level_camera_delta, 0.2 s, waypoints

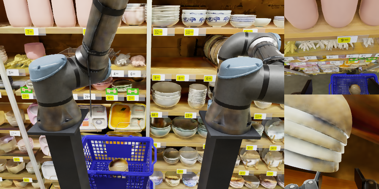R 516 532 1239, -27 22 94, -89 30 -33, 54. L -351 -40 958, -1 87 49, 100 3 -5, 87. Camera 399, 0 44 90, 100 0 0

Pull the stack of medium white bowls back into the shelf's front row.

R497500510499500500501 L500500500500500500501
